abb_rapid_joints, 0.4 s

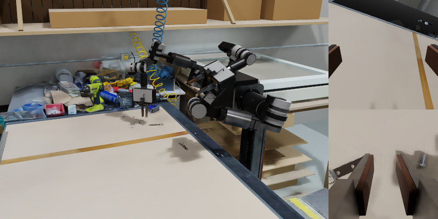R joints 20 92 -9 -55 114 87 11, 532 -105 69, 3 10 -99, 71 -70 -5, 19. L joints -16 109 -89 -113 29 148 -5, 462 442 388, 93 1 -36, 12 -95 30, 74. Camera 1035 1612 757, -32 -88 -34, -94 35 0
T_ROB_R: MoveAbsJ [19.7,92.0,-9.3,-55.2,113.5,87.3,11.0], vmax, fine, tool0;
T_ROB_R: g_MoveTo 18.8;
T_ROB_L: MoveAbsJ [-15.9,108.7,-88.9,-113.1,29.2,148.4,-5.5], vmax, fine, tool0;
T_ROB_L: g_MoveTo 74.0;

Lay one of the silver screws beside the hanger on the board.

T_ROB_R: MoveAbsJ [18.5,91.3,-13.0,-51.8,112.9,91.3,14.2], vmax, fine, tool0;
T_ROB_R: g_MoveTo 19.1;
